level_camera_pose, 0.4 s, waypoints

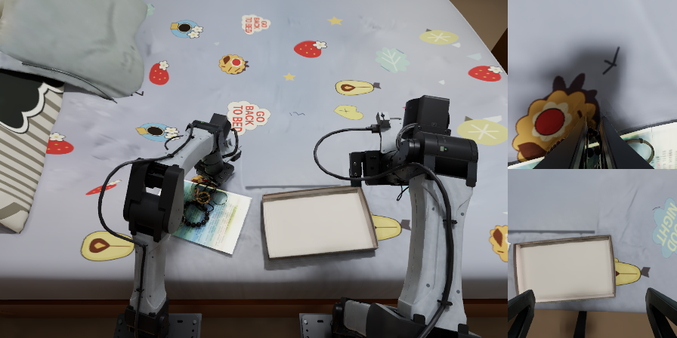R 260 555 359, -1 88 47, 100 -1 3, 98. L -114 827 499, 2 100 4, 84 1 -54, 14. Camera 869, 0 84 55, 100 0 0
R565639340499588547600499503098 L472707375502600504584501446014

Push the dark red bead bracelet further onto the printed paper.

L468707373502600502584500446014
